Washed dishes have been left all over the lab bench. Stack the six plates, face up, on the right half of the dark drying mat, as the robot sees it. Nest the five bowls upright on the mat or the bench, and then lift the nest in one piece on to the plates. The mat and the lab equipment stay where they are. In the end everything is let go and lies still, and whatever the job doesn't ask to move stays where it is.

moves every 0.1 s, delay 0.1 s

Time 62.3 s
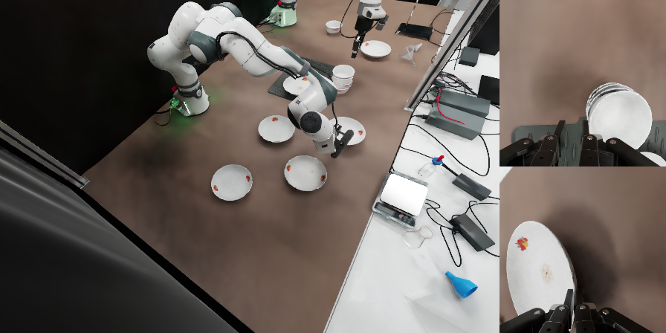C556 R582705418546578542443562447005e465594449 L623675530495599484449483416027e589587653

R479450537501493502495 L527490546514507490500
R475457545501492502495 L525495544514508490500
R472463551500491502495 L524496542514509490500
R475472540500493501495 L515496532510508493500
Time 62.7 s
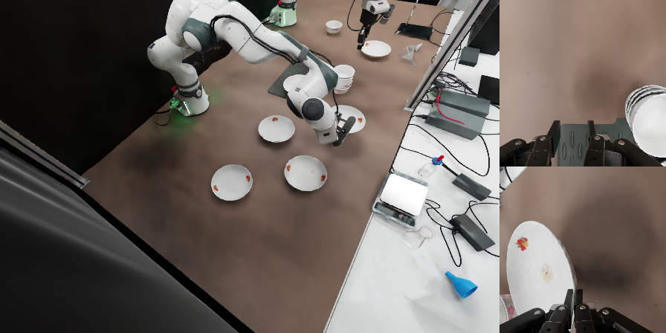C556 R580694426544577546446563444005e462586452 L633672542505600498445501416034e589584655

R473477541500493501495 L514496531510508493500
R472479543500492501495 L516498534512508492500
R471480548500491500495 L520499539514509491500
R475480540500493500495 L514499532511508494500
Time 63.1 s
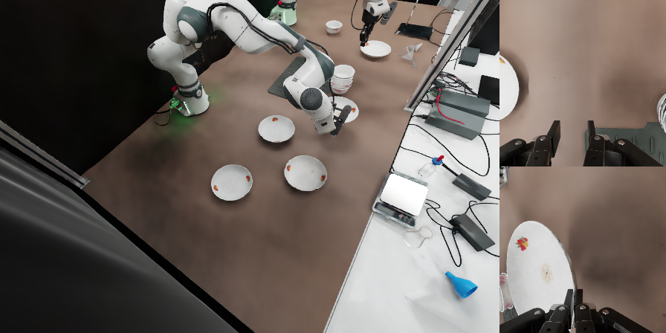C556 R575692437540578549450563441005e459580455 L640672550514599509443515420034e588583655

R475480541500493500495 L513504532511508494500
R474480542500493499495 L515509534512508494500
R473481548501492499495 L517513538514509492500
R477482539501494499495 L511511531511508495500
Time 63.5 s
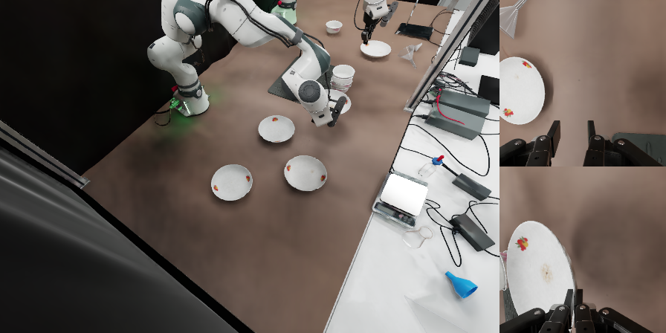C556 R571691448535577553456563437005e457575458 L646673558523595519441529424034e587583655

R476482541501494499495 L510517529511508495500
R476483542501493499495 L510523528512508494500
R474483548501492499495 L513530530514509493500
R478483540501494499495 L508527524512507495500
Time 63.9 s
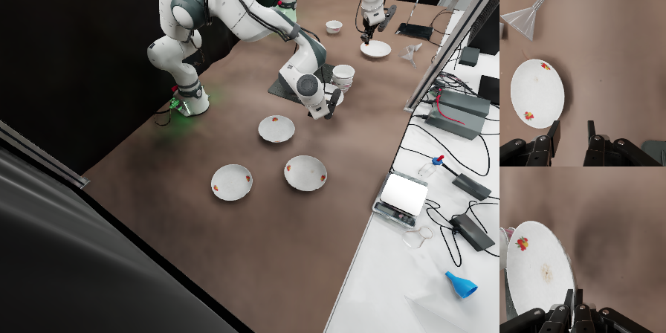C556 R566690458531577556461564434005e455572461 L651678565532591527441542431034e586584654

R477483541501494499495 L508530521511507496500
R476483543501494499495 L509531520511506495500
R475484548501493498495 L511533522512506494500
R478484540500494499495 L508527518509505496500
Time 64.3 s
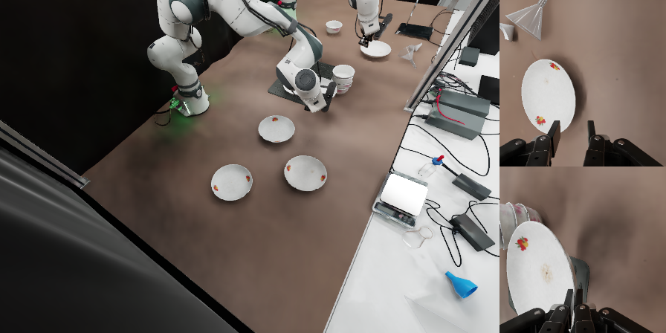C556 R562690469526576560467565432005e454569464 L655685570540585535441553439034e586587652

R477485541500494499495 L506525516507504497500
R477485542500494499495 L506522515506503498500
R475485547500494499495 L507522515505503498500
R478485538500495499495 L505518513504503499500
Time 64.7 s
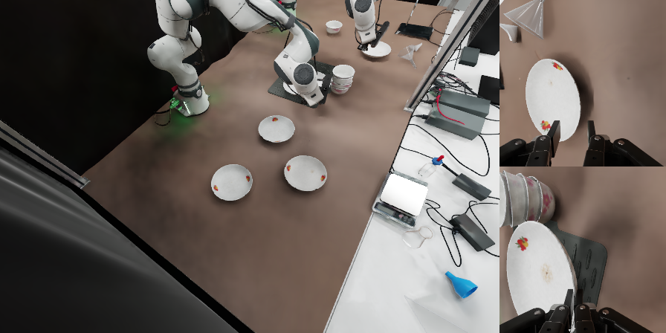C556 R558690481522575563473566430005e452567467 L658692574545580540442560444034e586590650

R477487538499496499495 L503518511502503500500
R478488535499496499495 L502516509
R479490534499497499495 L501515507
R482490527 L500513506
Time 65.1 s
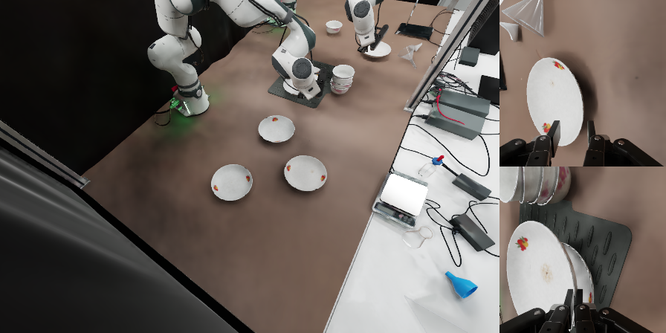C556 R554689492518574565478567429005e451565470 L660695577546578542443562447034e586592649

R485495521498499499495 L499511505
R487499514 L498510504
R489502511498500498495 L498509504
R490502509 L498509503
